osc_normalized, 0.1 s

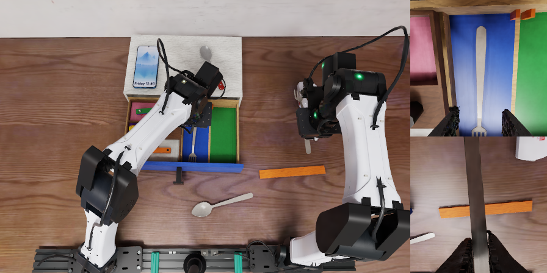R 314 -293 192, 0 0 -100, 2 -100 0, 11. L 389 3 103, 17 -1 -99, -7 -100 0, 32. Camera 75 -21 866, 32 -1 -95, -1 -100 1

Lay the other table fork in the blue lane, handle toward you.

[0.000, 0.000, 0.000, 0.000, 0.000, 0.000, 1.00, 0.006, -0.005, -0.084, -0.006, -0.010, -0.003, 0.32]
